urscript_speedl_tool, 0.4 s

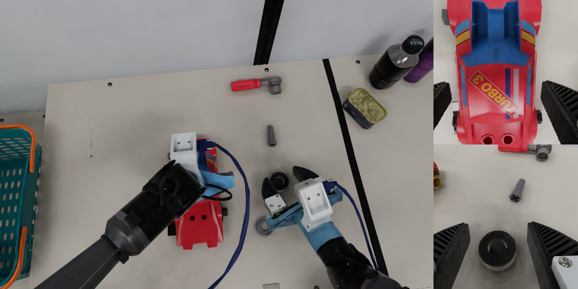R 144 674 157, -32 49 81, 93 0 37, 61. L -53 648 137, 3 97 24, 100 -5 8, 95. Camera 723, -1 94 33, 100 1 0

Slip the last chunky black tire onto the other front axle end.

speedl(in_tool([0.000, 0.000, 0.000, 0.00, 0.00, 0.00]), a=5) # right
rq_move(96) # right
speedl(in_tool([0.000, 0.000, 0.000, 0.00, 0.00, 0.00]), a=5) # left
rq_move(0) # left
